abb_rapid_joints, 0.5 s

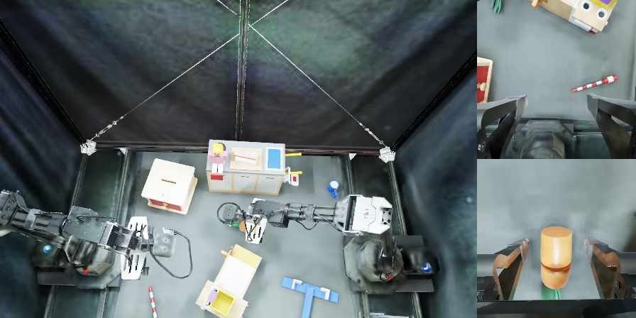R joints -16 23 12 1 55 -4, 108 -71 25, -1 -1 -100, -98 20 0, 65. L joints -12 -30 20 2 85 -12, -37 236 283, -1 -24 -97, -100 0 1, 65. Camera -214 14 1245, 44 -1 -90, 2 -100 2
T_ROB_R: MoveAbsJ [-16.1,22.7,11.6,0.5,55.4,-4.0], vmax, fine, tool0;
T_ROB_R: g_MoveTo 64.8;
T_ROB_L: MoveAbsJ [-11.9,-30.5,20.4,2.4,85.1,-12.1], vmax, fine, tool0;
T_ROB_L: g_MoveTo 64.8;

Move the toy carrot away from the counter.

T_ROB_R: MoveAbsJ [-16.1,22.7,11.7,0.1,55.2,-4.0], vmax, fine, tool0;
T_ROB_R: g_MoveTo 0.0;
T_ROB_L: MoveAbsJ [-11.8,-30.9,19.9,2.5,85.3,-12.1], vmax, fine, tool0;
